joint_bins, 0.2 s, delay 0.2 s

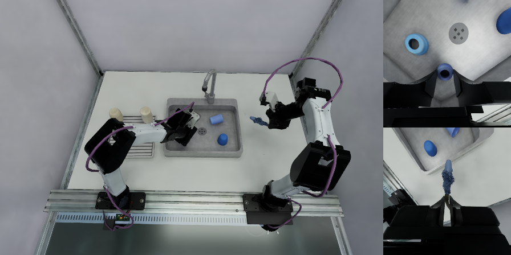R joints -14 87 78 -74 -32 -74, 285 -314 183, 24 48 -84, 89 -46 -1, 11. L joints -41 101 53 -6 -1 -1, 298 48 28, 45 -37 -81, -64 -77 0, 43. Camera -169 15 931, 50 0 -86, 1 -100 1

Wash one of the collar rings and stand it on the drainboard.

128 128 128 128 128 128 0 134 114 118 155 149 101 0
